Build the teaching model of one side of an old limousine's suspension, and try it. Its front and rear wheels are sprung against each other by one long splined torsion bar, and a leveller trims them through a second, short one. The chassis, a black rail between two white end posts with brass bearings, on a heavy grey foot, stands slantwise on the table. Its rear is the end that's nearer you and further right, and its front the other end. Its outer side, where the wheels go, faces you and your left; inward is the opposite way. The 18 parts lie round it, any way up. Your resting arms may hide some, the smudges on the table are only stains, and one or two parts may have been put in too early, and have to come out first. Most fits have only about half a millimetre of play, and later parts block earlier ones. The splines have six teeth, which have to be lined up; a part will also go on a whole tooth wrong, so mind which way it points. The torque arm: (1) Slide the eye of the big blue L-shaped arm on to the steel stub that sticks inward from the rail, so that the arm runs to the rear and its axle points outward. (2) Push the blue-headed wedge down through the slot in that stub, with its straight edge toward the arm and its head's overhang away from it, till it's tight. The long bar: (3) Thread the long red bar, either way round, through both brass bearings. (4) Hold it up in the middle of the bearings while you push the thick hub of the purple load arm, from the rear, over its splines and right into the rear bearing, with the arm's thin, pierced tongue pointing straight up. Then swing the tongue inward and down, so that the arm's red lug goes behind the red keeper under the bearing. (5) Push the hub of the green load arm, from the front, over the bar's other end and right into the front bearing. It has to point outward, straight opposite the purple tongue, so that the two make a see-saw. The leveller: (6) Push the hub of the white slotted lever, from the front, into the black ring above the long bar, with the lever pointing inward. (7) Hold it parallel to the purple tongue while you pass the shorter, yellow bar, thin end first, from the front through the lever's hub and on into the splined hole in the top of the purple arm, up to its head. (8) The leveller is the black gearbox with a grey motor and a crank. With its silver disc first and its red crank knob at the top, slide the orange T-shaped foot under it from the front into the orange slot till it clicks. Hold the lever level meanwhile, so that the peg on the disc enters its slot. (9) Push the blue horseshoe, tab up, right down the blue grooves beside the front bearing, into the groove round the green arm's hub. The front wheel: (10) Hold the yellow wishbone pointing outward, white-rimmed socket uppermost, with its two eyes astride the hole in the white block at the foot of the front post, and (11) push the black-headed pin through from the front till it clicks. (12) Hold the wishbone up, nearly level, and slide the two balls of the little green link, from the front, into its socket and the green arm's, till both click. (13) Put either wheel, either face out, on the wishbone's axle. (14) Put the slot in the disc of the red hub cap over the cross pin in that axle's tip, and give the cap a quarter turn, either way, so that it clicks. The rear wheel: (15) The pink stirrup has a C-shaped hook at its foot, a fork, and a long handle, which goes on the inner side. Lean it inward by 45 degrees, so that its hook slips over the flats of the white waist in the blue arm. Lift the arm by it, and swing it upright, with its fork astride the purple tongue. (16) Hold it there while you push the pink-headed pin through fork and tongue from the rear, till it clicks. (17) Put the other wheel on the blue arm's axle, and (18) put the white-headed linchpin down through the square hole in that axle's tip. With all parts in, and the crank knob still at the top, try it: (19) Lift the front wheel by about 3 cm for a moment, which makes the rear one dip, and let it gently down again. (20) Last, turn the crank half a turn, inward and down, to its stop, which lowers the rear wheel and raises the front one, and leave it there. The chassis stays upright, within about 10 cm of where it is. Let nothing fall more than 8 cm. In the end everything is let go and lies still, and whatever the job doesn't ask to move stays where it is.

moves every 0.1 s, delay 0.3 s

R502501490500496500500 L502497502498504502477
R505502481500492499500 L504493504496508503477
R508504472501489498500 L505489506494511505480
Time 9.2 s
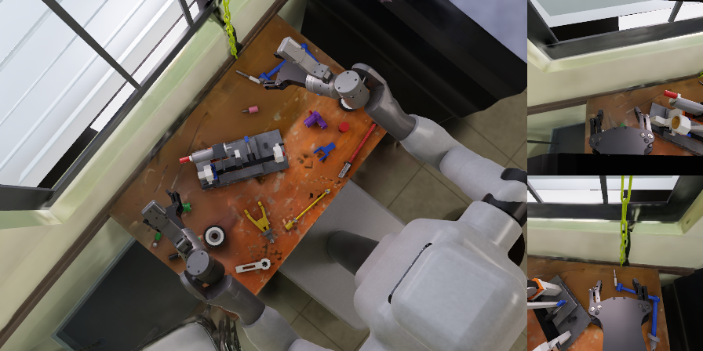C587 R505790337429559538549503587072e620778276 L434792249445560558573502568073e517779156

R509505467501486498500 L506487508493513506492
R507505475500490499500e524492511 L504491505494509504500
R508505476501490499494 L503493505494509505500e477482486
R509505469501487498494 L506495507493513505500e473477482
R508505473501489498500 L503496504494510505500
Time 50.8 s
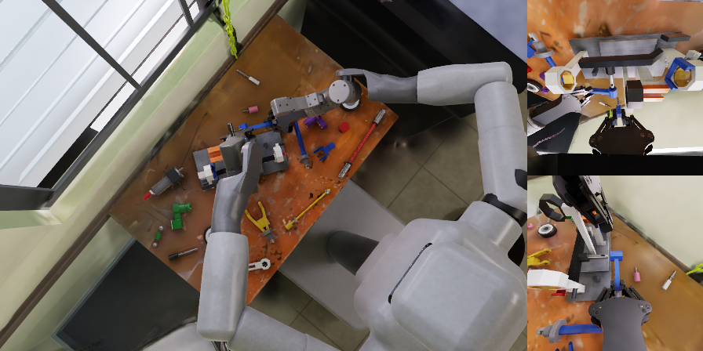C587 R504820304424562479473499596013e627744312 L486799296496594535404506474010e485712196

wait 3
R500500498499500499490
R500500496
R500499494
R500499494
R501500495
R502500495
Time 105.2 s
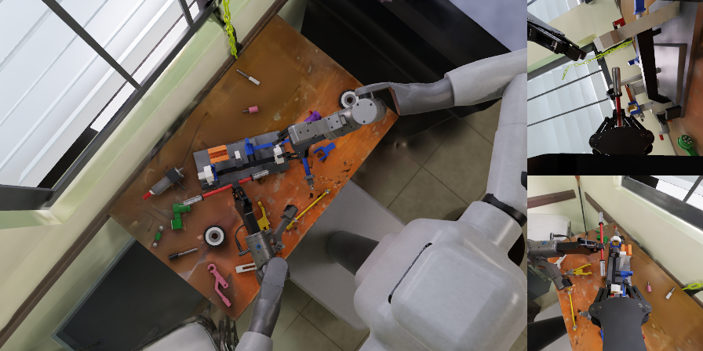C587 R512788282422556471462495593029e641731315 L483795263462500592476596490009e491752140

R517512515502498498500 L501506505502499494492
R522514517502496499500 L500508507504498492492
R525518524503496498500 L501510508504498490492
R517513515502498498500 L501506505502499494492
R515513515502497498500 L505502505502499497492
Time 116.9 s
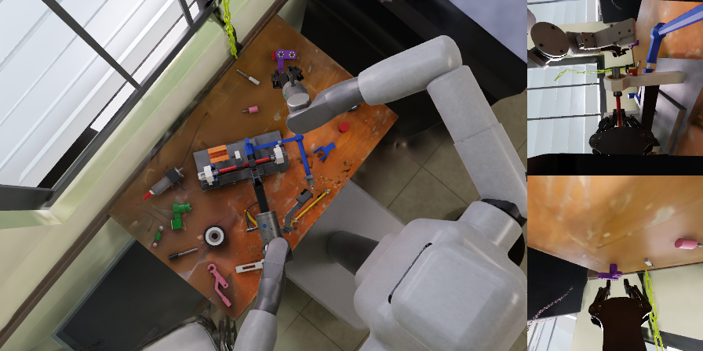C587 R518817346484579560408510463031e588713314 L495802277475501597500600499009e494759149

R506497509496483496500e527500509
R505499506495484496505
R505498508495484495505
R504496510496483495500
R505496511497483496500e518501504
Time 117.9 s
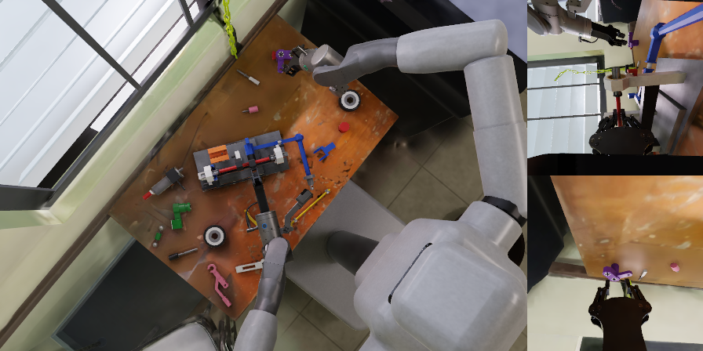C587 R521816351468591528453511413036e605708320 L495802277475501597500600499009e494759149

R504497510496484496500e500506500
R503499506497492498500
R503499507498491497500
R503499505497486496500
R503498508499491497500e496505499
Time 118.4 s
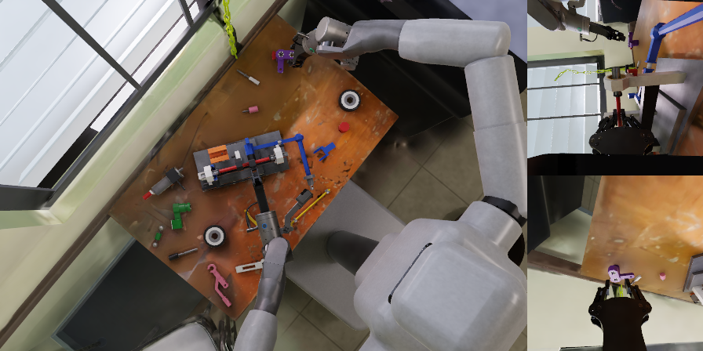C587 R523815355469594513479506402036e604708320 L495802277475501597500600499009e494759149

R503498507499492498500e497507499
R503500503496489498500
R502500505498493498500
R501500504
hold
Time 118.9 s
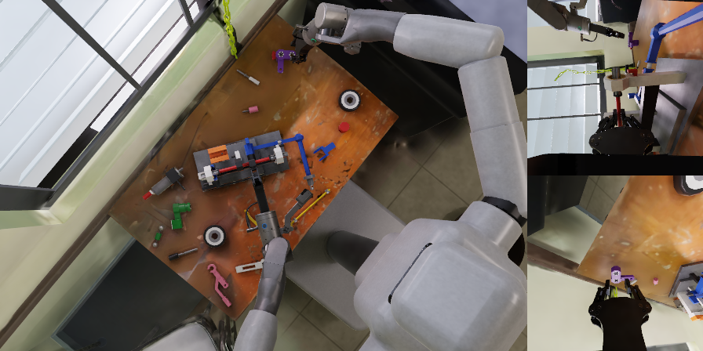C587 R524815356472596501501501400036e601709319 L495802277475501597500600499009e494759149

hold
hold
R499508500501502500500
R496514499501503500500
R495516496500503500500
R497510497
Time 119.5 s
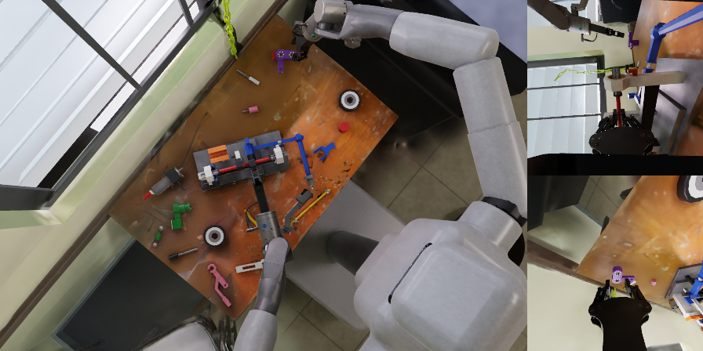C587 R524816358473596502501502400036e599710318 L495802277475501597500600499009e494759149

R498508498
R497507500e499511499
R497508499e499511499
R498508498
R498507499
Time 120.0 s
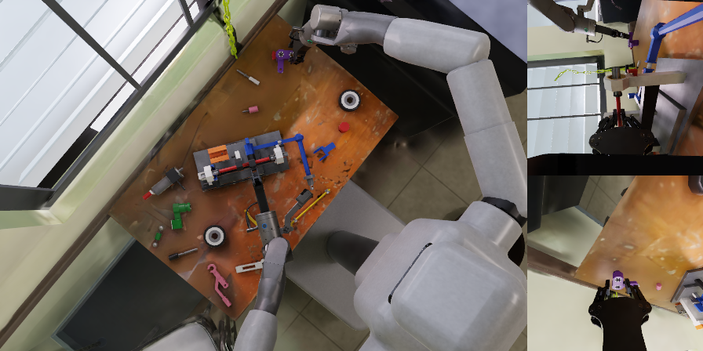C587 R522821357473596503499503400036e597714318 L495802277475501597500600499009e494759149

R497507499
R498505499
R499502499
hold
R499499499499501500465
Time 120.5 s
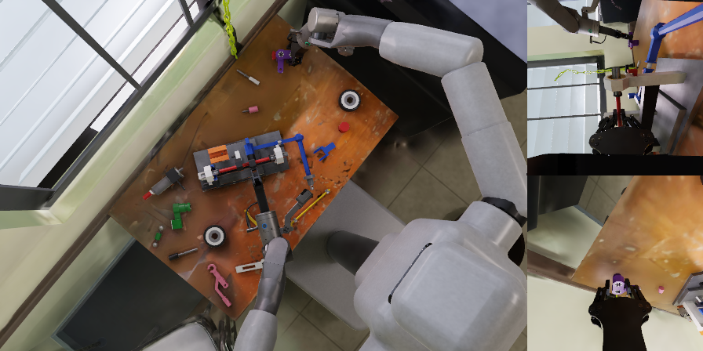C587 R522825357473596503498502400036e596717317 L495802277475501597500600499009e494759149

R499499499499501500465
R499500500500500500477
R499500500500500500477
R500500500500500500476
hold
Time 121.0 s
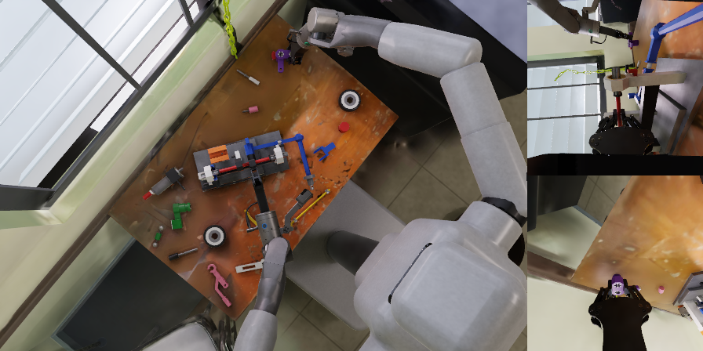C587 R522825357473596502498502400025e596717317 L495802277475501597500600499009e494759149

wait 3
R500487499
R500474499
R500475491495504505490
R502484481490508509490
R505492475488509510490
R504493473488509510490
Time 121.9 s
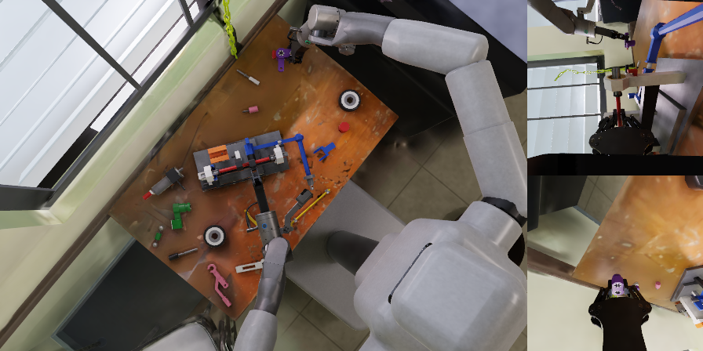C587 R521818355471596500496499400025e600715318 L495802277475501597500600499009e494759149

R504495472487509510490
R505495472487509510490
R505495473487509509490
R505496473487509509490
R505496473488509510490
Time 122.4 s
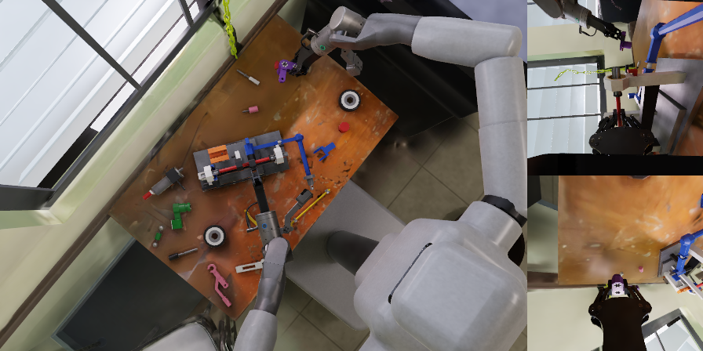C587 R523814341452587486481474405025e616714321 L495802277475501597500600499009e494759149

R506496473488509509490
R506496473487509509490
R505496473487509510490
R506497472487509509490
R506496472487509509490
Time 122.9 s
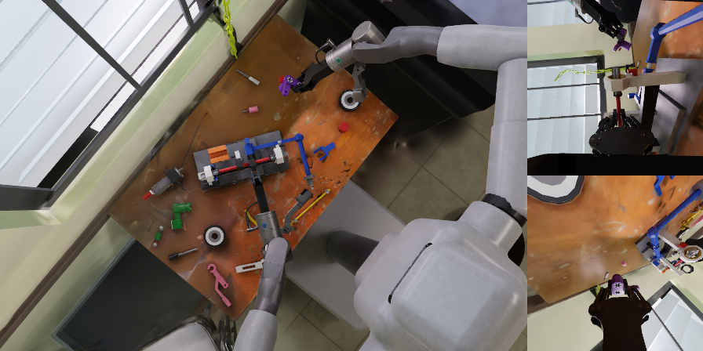C587 R525811328435572477473449418025e630717320 L495802277475501597500600499009e494759149

R506496472487509510490
R507496472487509509490
R507497472487509509490
R506497472487509509490
R507499471487509508490
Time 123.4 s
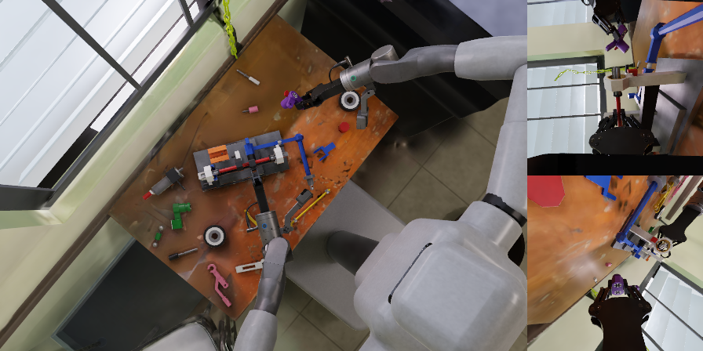C587 R527808314419553476471427438025e639720318 L495802277475501597500600499009e494759149

R507498471487508509490
R508498471487508509490
R508499471487509509490
R506498469486509509490
R506499469486508508490
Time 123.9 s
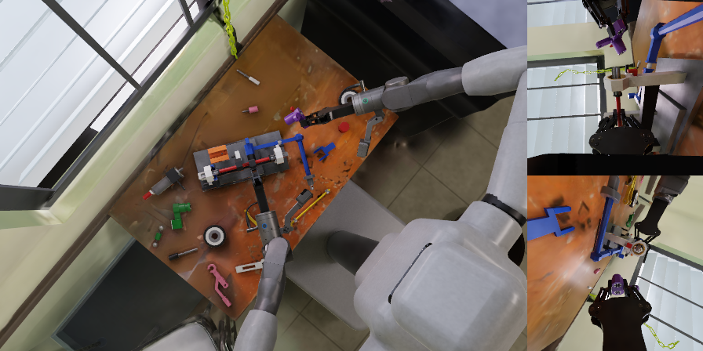C587 R529805302407531481478411461025e643724316 L495802277475501597500600499009e494759149

R506498470487508509490
R506498472488508508490e499523494
R504500480492504504490e501516495
R503500485493504504490
R502497486493505506490
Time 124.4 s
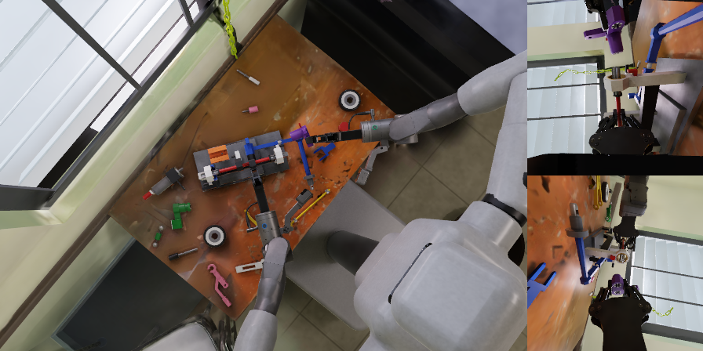C587 R532803288401511493490402485025e642731314 L495802277475501597500600499009e494759149

R503499483493504505490
R502500489495503503490
R497500493497501501490
R494499495
R493498495499501501490
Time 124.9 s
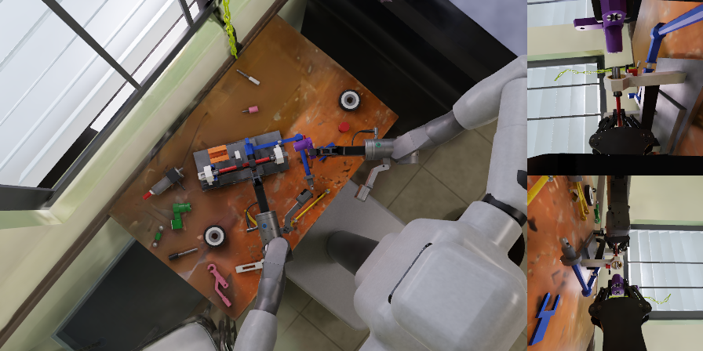C587 R533802282400503499497400496025e641738312 L495802277475501597500600499009e494759149

R493498496
R493499495498501502490
R494499497
R497500498
hold
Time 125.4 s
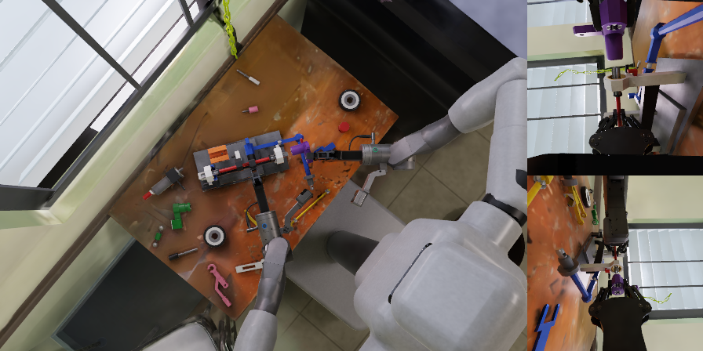C587 R530802279400501500499400498025e640740312 L495802277475501597500600499009e494759149

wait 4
R499501499500501499490
R498502498500503499490
R498500497
R499499497
R498498498
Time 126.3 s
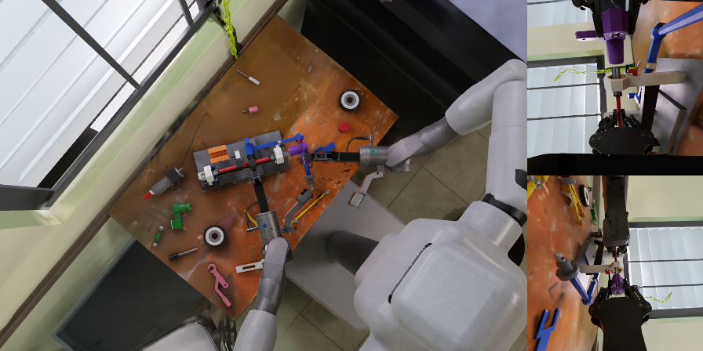C587 R529803279400502503498400498025e638742311 L495802277475501597500600499009e494759149

R496499498
R495499498
R494499499
R494499499
R494499498 L502500501
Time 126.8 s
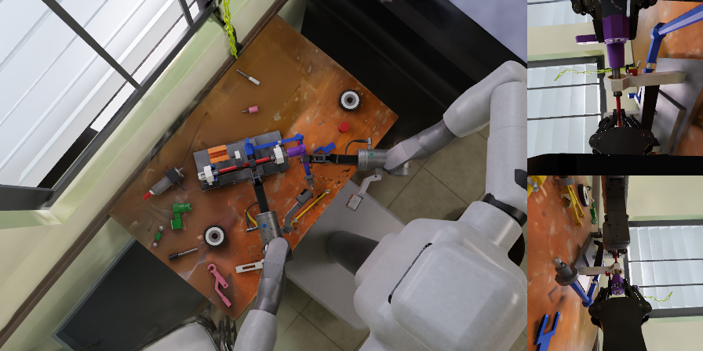C587 R528803278400502503498400499025e638743311 L494802277474501597500600499009e494759149

R495498499 L503499501
R496498499 L504499501
R497498499 L505499502
R498498499 L505499502
R498498499 L505499502
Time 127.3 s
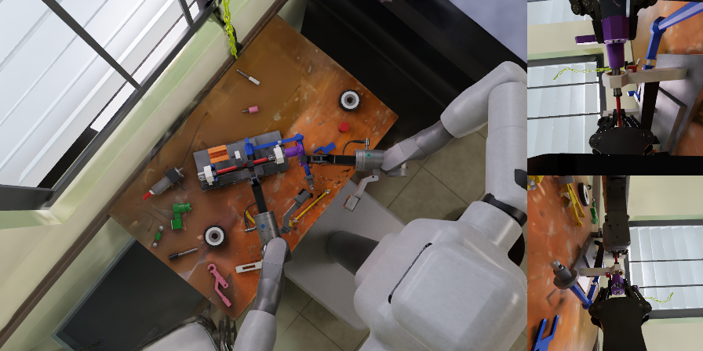C587 R526803278400502504498400499025e637744311 L493802277473501596499600498009e493759149

R498498499 L505499502
R498498499 L506499501
R498498499 L505499501
R498498499 L505499502
R498498499 L505499501
R498498499 L505499501
R498498499 L505499501
R498498499 L505499501
R501498500 L505499501
R504499501 L505499501
R504499501 L505499501
R505500501500499501490 L503500501
R507500501 L502501501
R506501501
R503501500 L498502499
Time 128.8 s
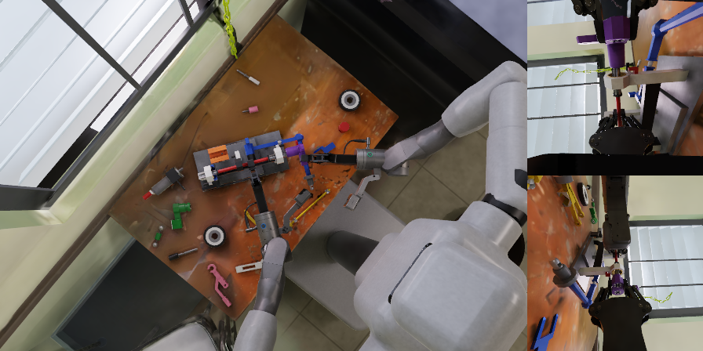C587 R528802279400501503499400499025e637743311 L494801277474501597500600499009e493759149

R502501500 L497502498
R502501500 L497502498
R502501500 L497502499
L497502499
L497502498
L496502498
L496502498
L496502498
L496502498
L495502498
L496502498
L496502498
R500498499 L496502499
R500497499501502499490 L496502499
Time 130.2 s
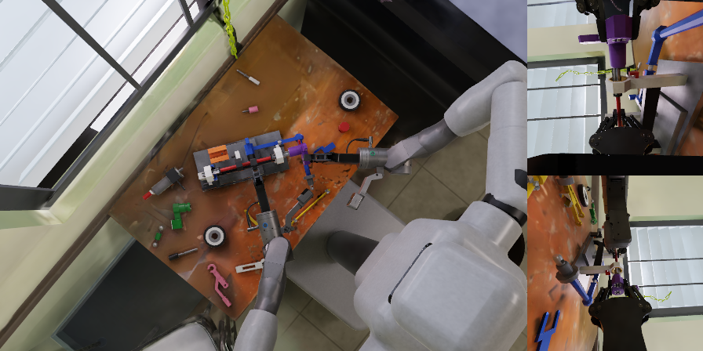C587 R529802279400501503499400499025e638743311 L495801278475501597500600499009e494759150

R500497499 L496502499
R500498499 L496501499
R497500500 L496501499
R495500499 L497501499
R493499498 L497501499
R492498499 L497501499
R494498499
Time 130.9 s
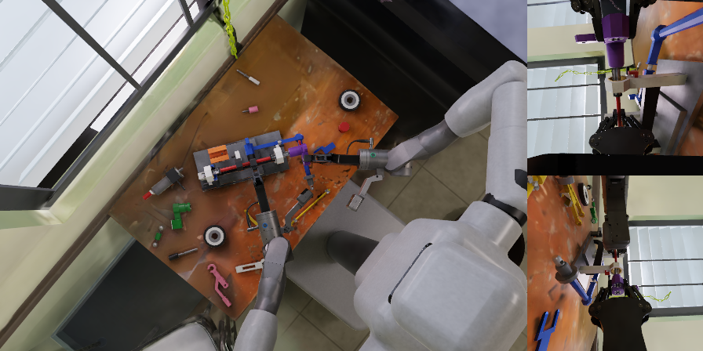C587 R529802278400502504498400498025e638743311 L495801278475501597500600499009e494759150

R496497500
R498498501
R498499501
R498499500
R498498500
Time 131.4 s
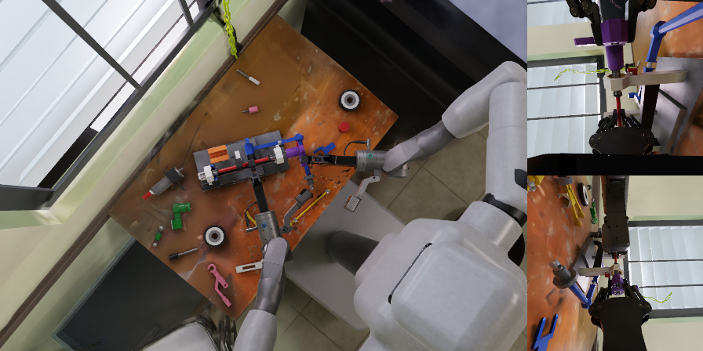C587 R527802278400502504498400498025e637743311 L494802278474501597500600499009e494759149

R499498500
R499499501
R499499501
R499499501
R499499501
R499499501
R499499500
R502499501
R505500502
R506500502499499500490
R506501502
R507502502
R506502501
R504502500
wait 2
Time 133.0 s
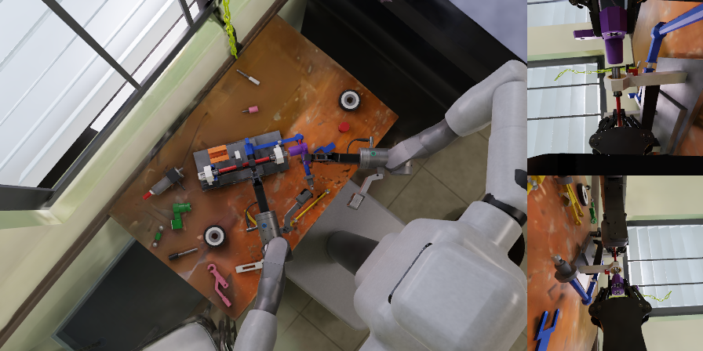C587 R530802279400502503498400499025e639742311 L494801278474501597500600499009e494759149

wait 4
R497499499
R494499497500499501490
R494498498
R494498499
R494498499
R493499499
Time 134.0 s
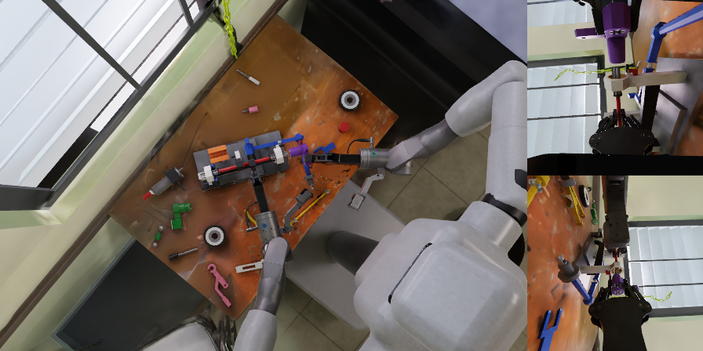C587 R529802278400502502498400499025e638743311 L494802278474501597500600499009e494759149

R493499499
R493499499
R492498499 L502499501
R493497499 L503498501
R495497500 L504498501
